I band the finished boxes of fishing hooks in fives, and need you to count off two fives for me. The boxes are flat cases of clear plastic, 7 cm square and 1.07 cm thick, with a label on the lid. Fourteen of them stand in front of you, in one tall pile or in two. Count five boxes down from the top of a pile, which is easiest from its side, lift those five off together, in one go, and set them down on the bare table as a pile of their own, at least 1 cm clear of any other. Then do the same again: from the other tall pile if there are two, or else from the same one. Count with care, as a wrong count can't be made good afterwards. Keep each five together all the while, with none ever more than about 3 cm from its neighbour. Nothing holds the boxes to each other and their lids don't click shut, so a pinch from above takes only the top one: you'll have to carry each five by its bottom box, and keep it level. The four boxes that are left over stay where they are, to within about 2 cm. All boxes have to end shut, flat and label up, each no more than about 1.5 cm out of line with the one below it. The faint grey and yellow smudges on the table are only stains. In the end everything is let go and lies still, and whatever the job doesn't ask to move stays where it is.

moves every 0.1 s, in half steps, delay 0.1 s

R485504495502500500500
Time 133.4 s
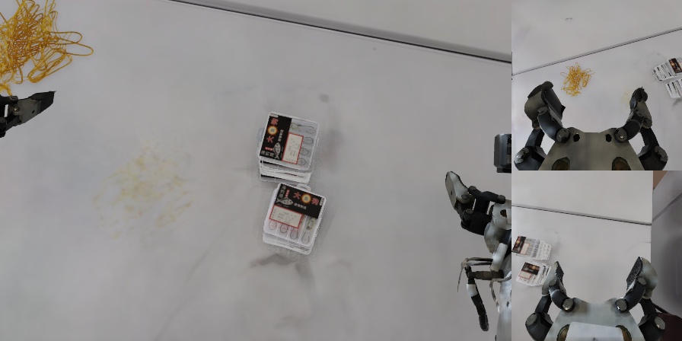C575 R572713306502559581600501497121e564705182 L428705334535556575590502456121e406699215

R471508493506500499500
R448518485510498501500
R434524481510496503500
R452520485504496504500
R454518485506498501500
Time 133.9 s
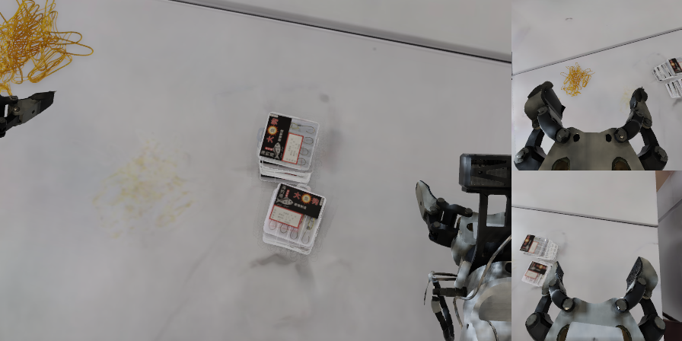C575 R562716304501553585600501498121e560704175 L428705334535556575590502456121e406699215

R444516484512500499500
R427528477510496503500
R427528479510496503500
R429528477510498501500
R425528478510498503500
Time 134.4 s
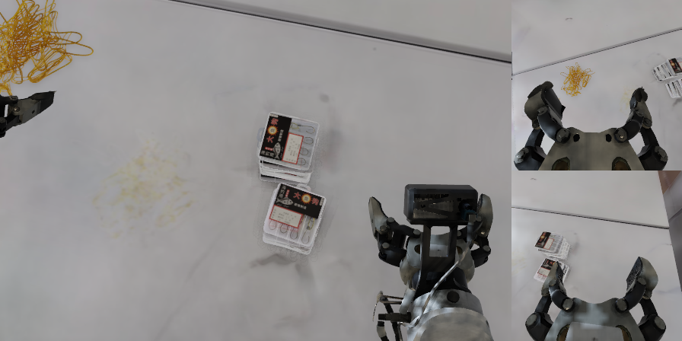C575 R548719301500543590600501499121e554702166 L428705334535556575590502456121e406699215

R427528477510496503500
R427530477510496501500
R429528477510498501500
R429532477512498501500
R431536479512496501500
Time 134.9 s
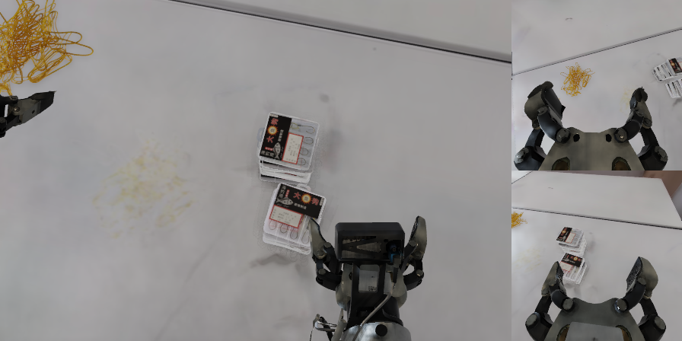C575 R531724296499532595600501501121e548700159 L428705334535556575590502456121e406699215

R431540479510496501500
R442548482510498501500
R450560485510498501500
R460562486508498501500
R477536492
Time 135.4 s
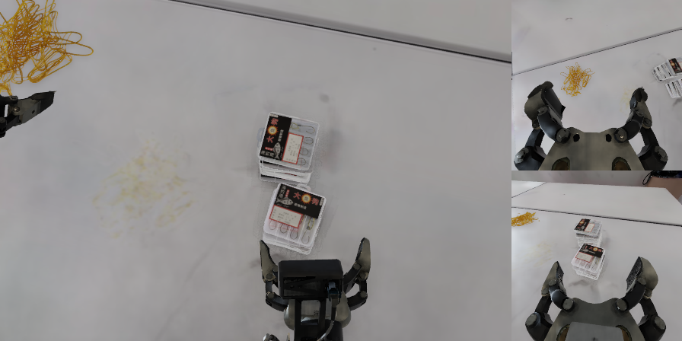C575 R517735292496521598600501503121e543699158 L428705334535556575590502456121e406699215

R490532497
R494532501504502500500
R494536499504500500500
R494530499
R496522500502500500500
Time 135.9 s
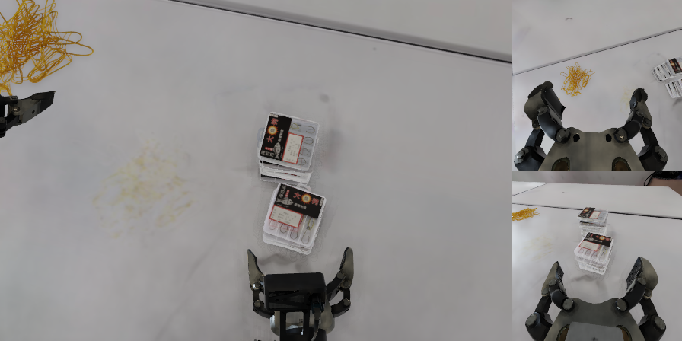C575 R514743291496518598600501504121e541700160 L428705334535556575590502456121e406699215

R498518500
R500516500
R500514500502500502500
R498514500
R500510500e507504509 Le500500500
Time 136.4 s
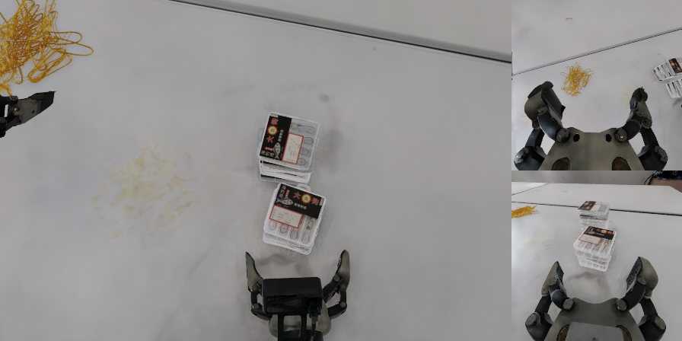C575 R513747291496516599600502504121e541701162 L428705334535556575590502456121e406699215

R500510502
R498506502
R500504500
hold
hold
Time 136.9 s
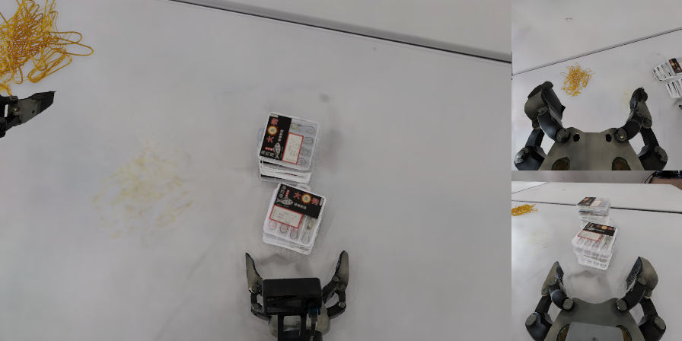C575 R513749291496517599600502504121e542701163 L428705334535556575590502456121e406699215

hold
Re509502505 Le500500500
Re519504508 Le500500500
Re525506509 Le500500500
R499502506500504496500
R500502504e509506513 Le500500500
R498502502e522506514 Le500500500
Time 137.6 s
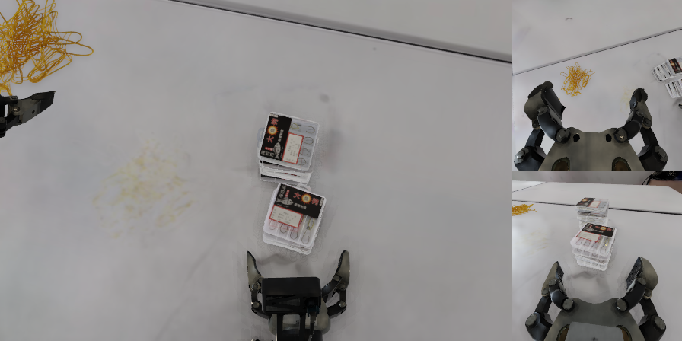C575 R513749291497516599600501502121e544702165 L428705334535556575590502456121e406699215

R500506504498504498500
R500506504498504498495e514506515 Le500500500
R498504500500502500495e522506514 Le500500500
Re530506515 Le500500500
R502506504498504496500
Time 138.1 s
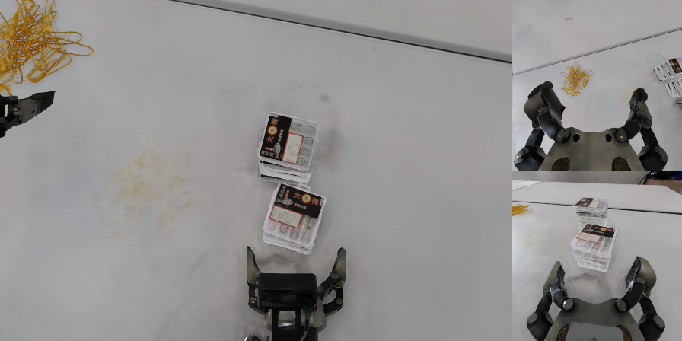C575 R513749292500516599600500500117e547703168 L428705334535556575590502456121e406699215

R501506506498504496500e512506515 Le500500500
R498504502e518504516 Le500500500
R500504498e528504515 Le500500500
R504506504497504494500
R502506504498504496500e510504517 Le500500500
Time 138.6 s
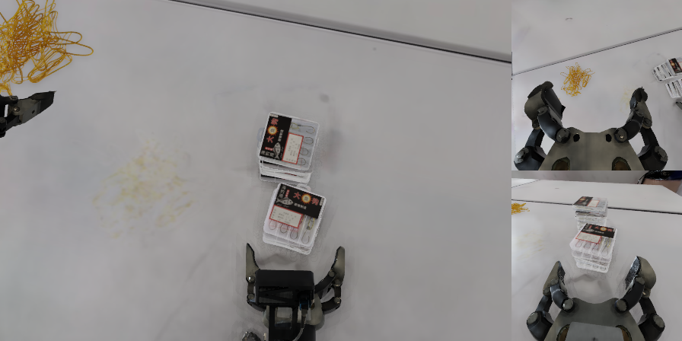C575 R514750293503517598600498498117e550705171 L428705334535556575590502456121e406699215

R500506502e516504516 Le500500500
R502508504498504496500
R504508504497504494500e510504517 Le500500500
R500504500e516504518 Le500500500
R502504498e524502518 Le500500500
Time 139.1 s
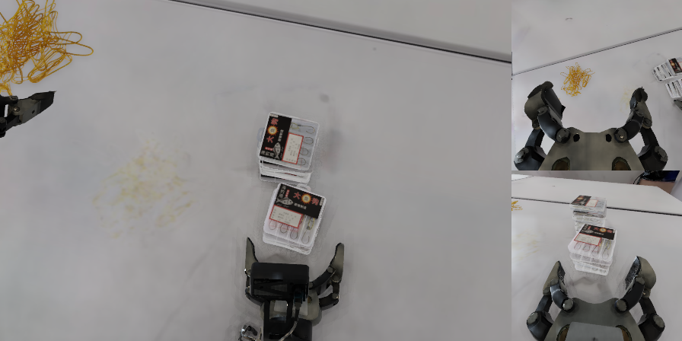C575 R513750294506518598600496495117e551705175 L428705334535556575590502456121e406699215

R504508504498504496500
R504506504498504496500
R502506500498502498494e503502510 Le500500500
R502506498498502500494e515502512 Le500500500
R504508504498506496495
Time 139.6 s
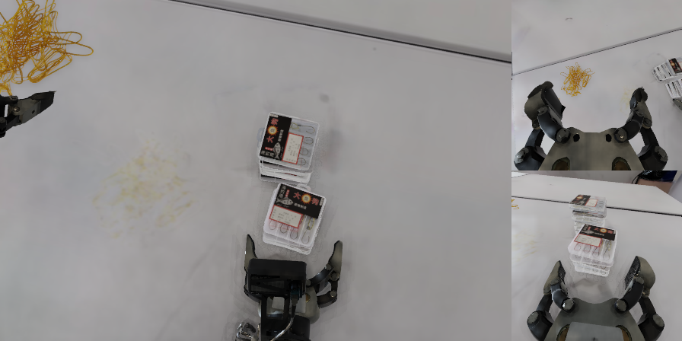C575 R513750295508519598600495493114e553706178 L428705334535556575590502456121e406699215

R504508504497504494500e508502517 Le500500500
R502510504498504496500
R504508502e508502517 Le500500500
R504508502498504498500
R504504500e514502515 Le500500500
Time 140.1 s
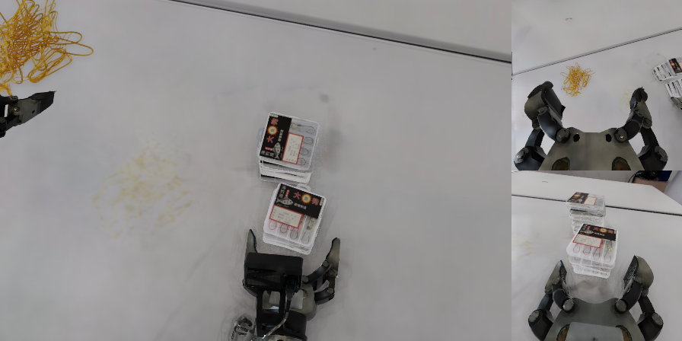C575 R514751297512519597599493490111e553707181 L428705334535556575590502456121e406699215

R506508501496506496500
R506508501497504494500e508502517 Le500500500
R505508506497506494500
R504508502498504496500
R502506500
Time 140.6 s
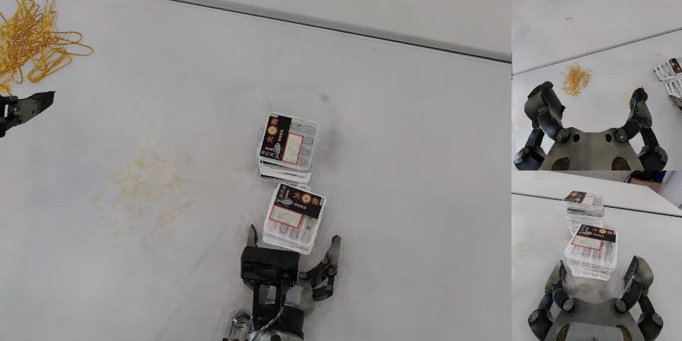C575 R514751298516519597599490486111e553707184 L428705334535556575590502456121e406699215

R504508496
R504508496
R504506496
R504506496
R506504497
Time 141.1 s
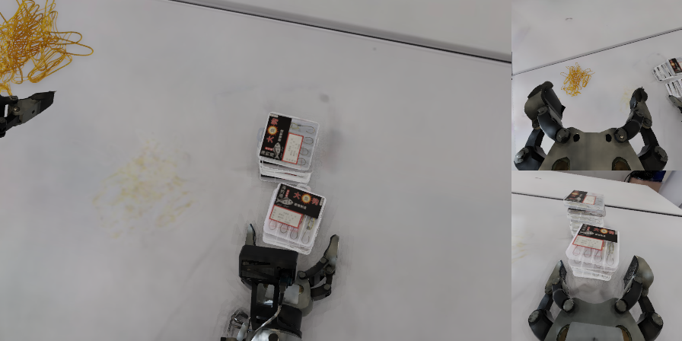C575 R514752298516520597598490486111e553707185 L428705334535556575590502456121e406699215

R504502500
hold
hold
hold
R502502500498500500489
R502502500500500500489
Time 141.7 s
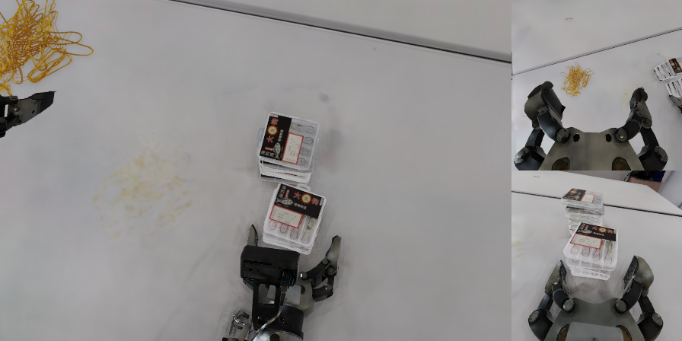C575 R514752298516520597598489486109e553707185 L428705334535556575590502456121e406699215

R502500500500500500460
R500502500500500500460
R500502500500500500470
R500502500500500500487
R500502500498500500487
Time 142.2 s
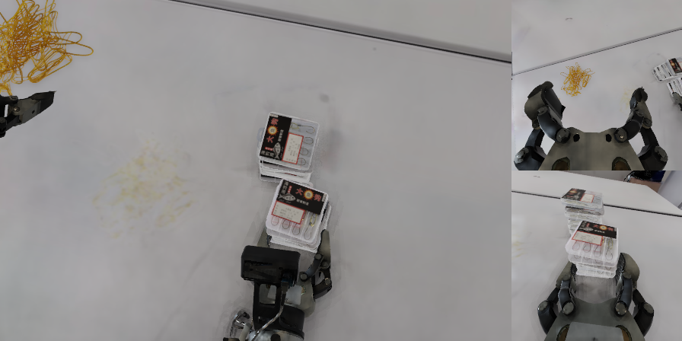C575 R515752298516520597598489486074e553707185 L428705334535556575590502456121e406699215

R500502500498500500487
hold
hold
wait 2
R500492498
R500484498
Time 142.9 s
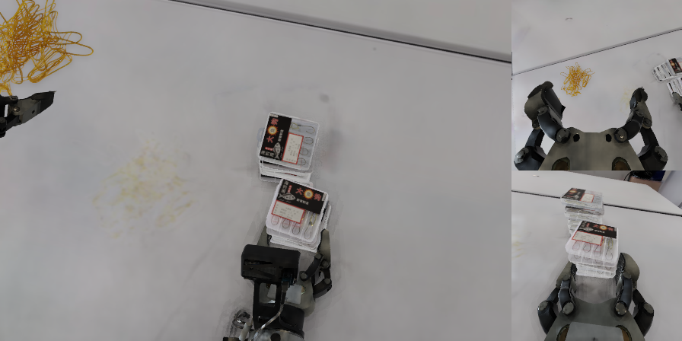C575 R515752298516521596598489486074e553707185 L428705334535556575590502456121e406699215

R500476500e496498484
R498470502e488498479
R500480502
R498490502
R498492502
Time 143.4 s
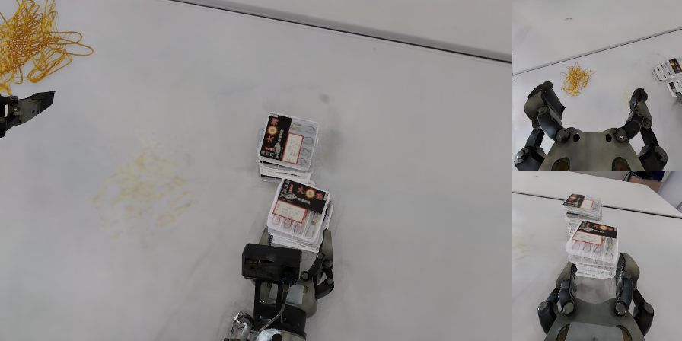C575 R515749297516522596598489486074e553707182 L428705334535556575590502456121e406699215

R496492502
R496492502
R498492502
R498492502
R498496502
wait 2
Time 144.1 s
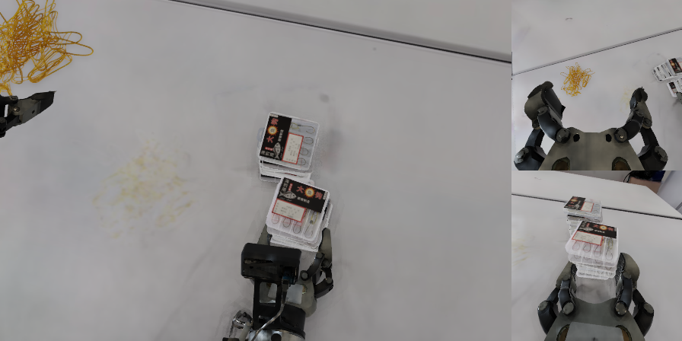C575 R515748297516521596598489486074e553707182 L428705334535556575590502456121e406699215

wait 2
R518500496
R534498494
R559498488e516490458
R569498485e514488446
R561504484
R559504490
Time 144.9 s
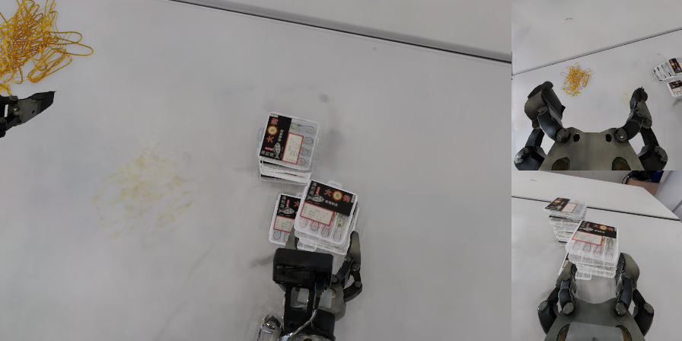C575 R525748296516521597598489486074e557705175 L428705334535556575590502456121e406699215

R566500497
R578500498e523488471
R575500506e516490478
R576504512
R574502518
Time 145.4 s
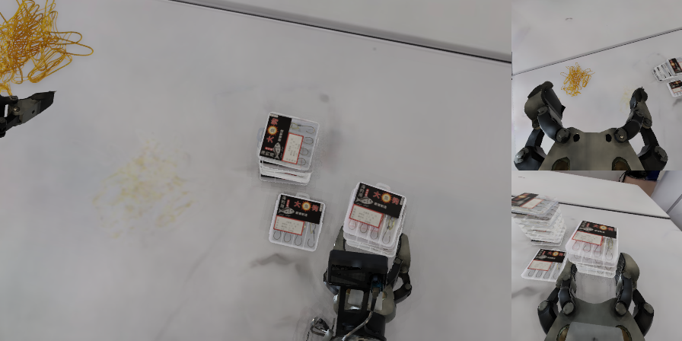C575 R541748296516521596599490486074e563703170 L428705334535556575590502456121e406699215

R573500523
R573500524500500496490
R573502524
R573504524
R569502523
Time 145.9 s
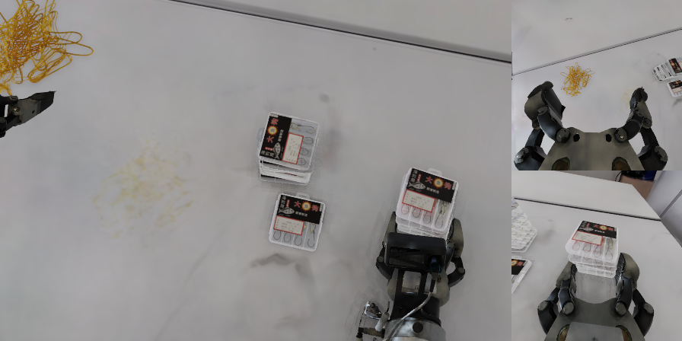C575 R558749301516522596598489487074e570701172 L428705334535556575590502456121e406699215

R560500520
R540500514500502498490
R531502511
R529502511
R531502511
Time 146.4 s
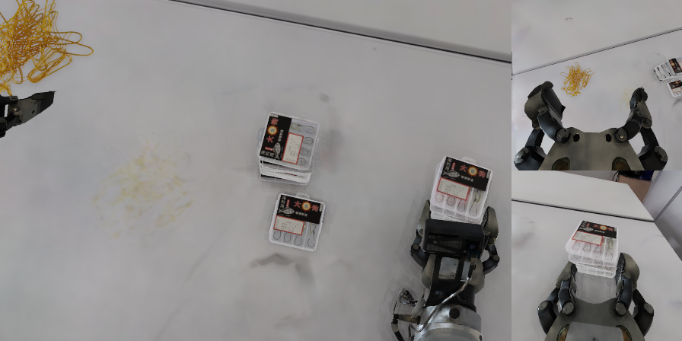C575 R569750305516522596598488486074e574701175 L428705334535556575590502456121e406699215

R525500509498500498490
R519502506
R515506505
R510510503498502498490
R508512503498502496490
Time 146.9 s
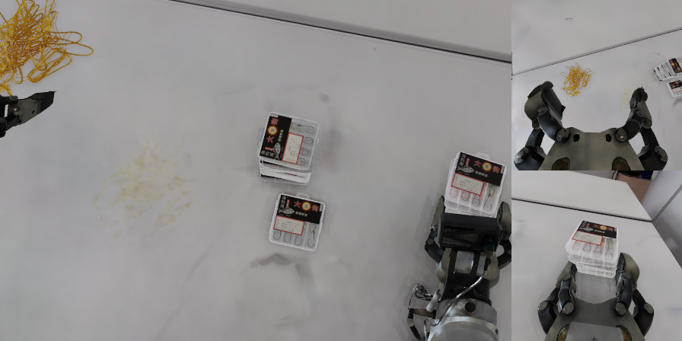C575 R574751306517523596598487486074e576700176 L428705334535556575590502456121e406699215

R504512504
R502508502498500498540
R500502500500500498540
R500500500500500500538
R500502500498500500519
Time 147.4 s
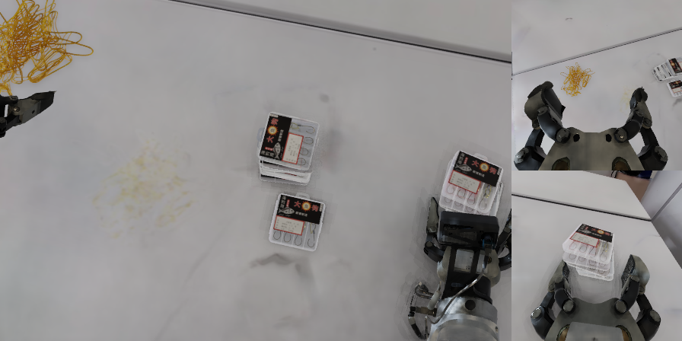C575 R575752307518523596598485486107e575701177 L428705334535556575590502456121e406699215

R500504498498500500507
hold
hold
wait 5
R502500500502504502500
R502498500504506504500
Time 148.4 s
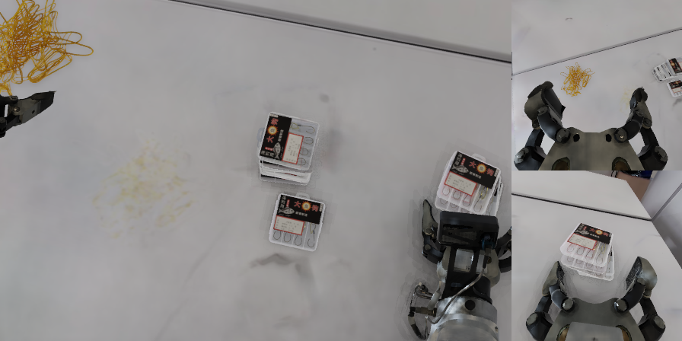C575 R575753307518523596598485485119e575701177 L428705334535556575590502456121e406699215

R500496502507510507500
R502494502507512509500
R500494502507514509500
R502494502509514509500
R500496502507512509500
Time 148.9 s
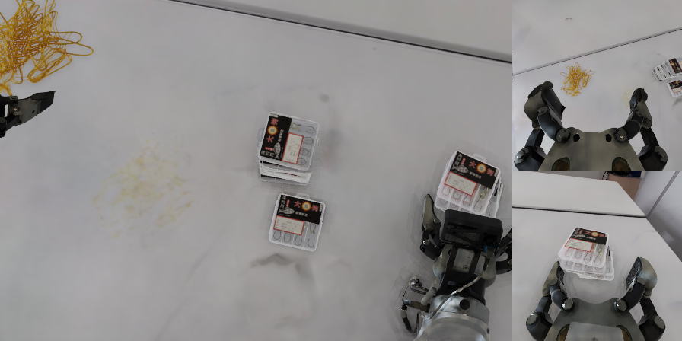C575 R575751307525520595597492476119e571703178 L428705334535556575590502456121e406699215

R502498500505510508500
R502496500502504504460
R502498500502502500460
R502498500500500500467
R502500500500500500486
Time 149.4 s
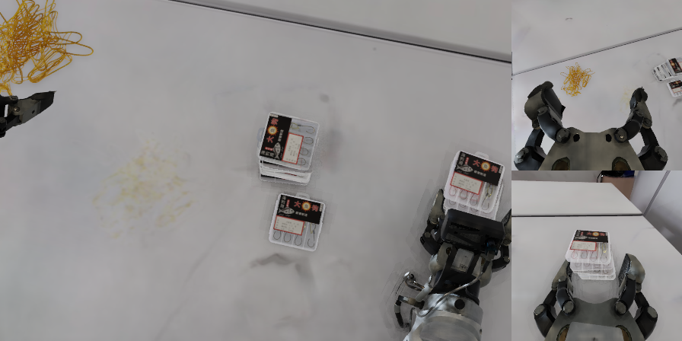C575 R575751307529518594596497471084e568704178 L428705334535556575590502456121e406699215

R502498502502500500495
hold
hold
hold
R500500500500500500540
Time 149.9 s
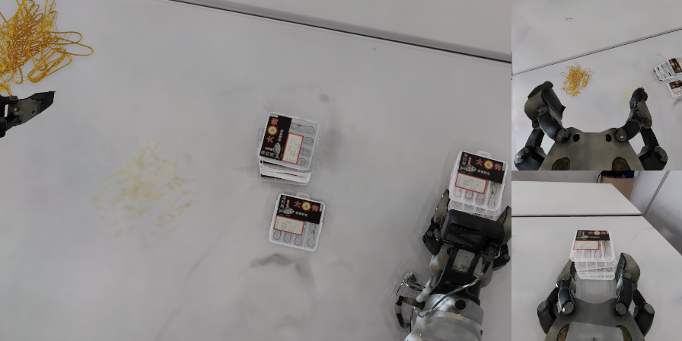C575 R576751307529518594596496471076e567704178 L428705334535556575590502456121e406699215

R500500500500500500540
R498500500500500500533
R498500500500500500514
R500500500500500500505
hold
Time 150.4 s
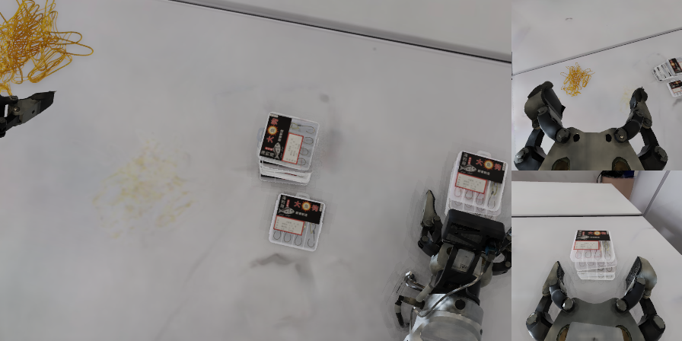C575 R575751307529518594596497471119e568703177 L428705334535556575590502456121e406699215

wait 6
R495496486498500502500
R491494473498498502500
R485494449498494504500
R481492436497492506500
R470492441497494506500
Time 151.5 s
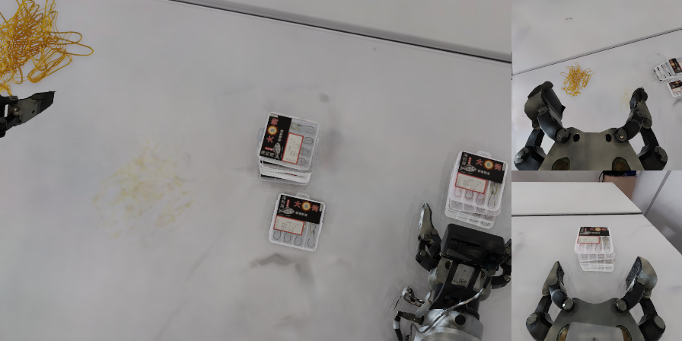C575 R573750301526519595596499473119e569702172 L428705334535556575590502456121e406699215

R463492454499494506500
R446496482500494504500
R434496503
R425496518
R424498524502498502500
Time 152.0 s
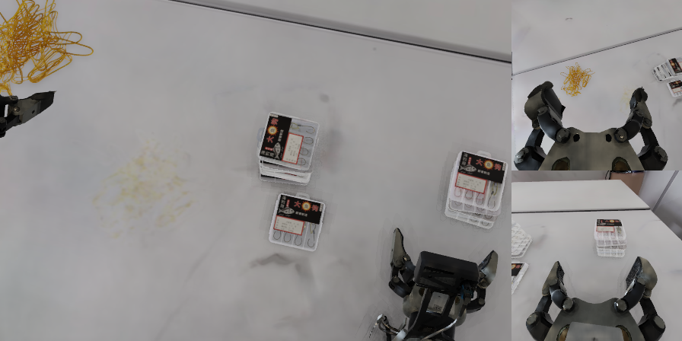C575 R561748295522520595597501477119e567700166 L428705334535556575590502456121e406699215

R432498525
R432498523502496500500
R430498525
R428500524
R428496526502498502500
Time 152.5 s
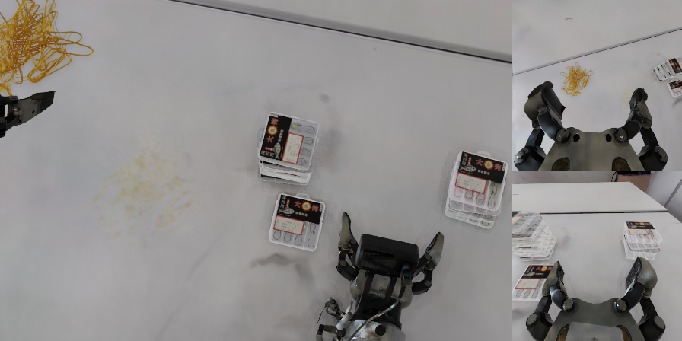C575 R544748301520519596598501479119e559704173 L428705334535556575590502456121e406699215

R426498526
R428496526502496500500
R428496526
R430498523502498500500e446504526
R432498523e444502522
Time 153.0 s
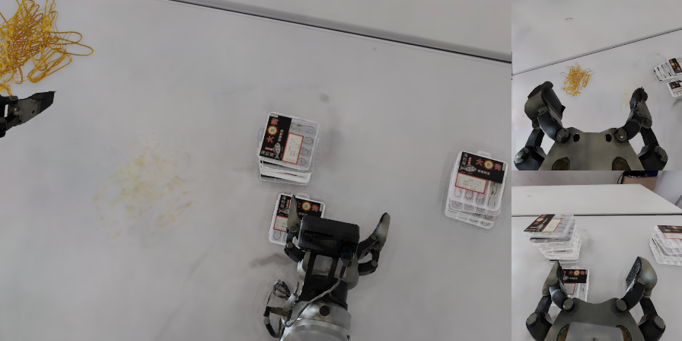C575 R527747307518517597598501481119e549707180 L428705334535556575590502456121e406699215

R459500514
R471498511502498500500
R469498511
R465496512
R471496511
